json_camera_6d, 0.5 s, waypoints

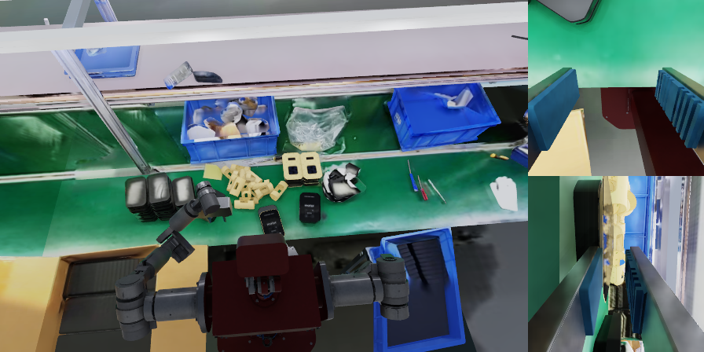R 70 275 1379, -44 -76 48, -4 -52 -85, 15. L -196 181 1295, 2 48 88, 100 -7 2, 56. Camera 1376, -1 -47 -88
{"right": {"position": [0.070, 0.275, 1.379], "rotation": [-0.900, 0.390, -0.197, -0.039, -0.519, -0.854], "gripper": 0.015}, "left": {"position": [-0.196, 0.181, 1.295], "rotation": [-0.073, -0.874, 0.480, 0.997, -0.075, 0.016], "gripper": 0.056}}

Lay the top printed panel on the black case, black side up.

{"right": {"position": [0.071, 0.279, 1.380], "rotation": [-0.897, 0.395, -0.200, -0.039, -0.520, -0.854], "gripper": 0.030}, "left": {"position": [-0.196, 0.181, 1.295], "rotation": [-0.074, -0.874, 0.480, 0.997, -0.076, 0.016], "gripper": 0.056}}
